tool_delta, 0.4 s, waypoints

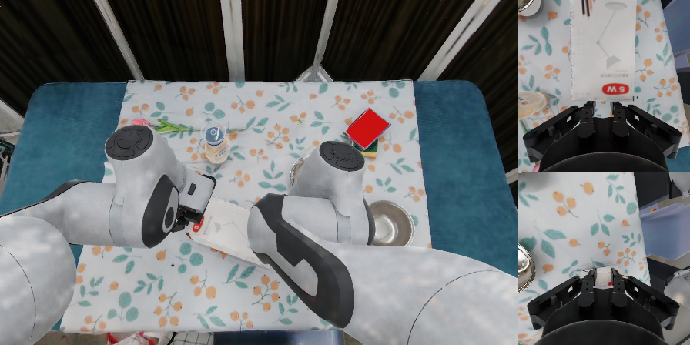R 69 746 128, -18 96 -23, -35 -28 -90, 30. L -152 744 196, 9 99 -6, -31 -3 -95, 30. Camera 843, 1 93 37, 100 -1 0

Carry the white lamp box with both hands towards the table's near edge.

R542484484497505473501 L573527502505501474500
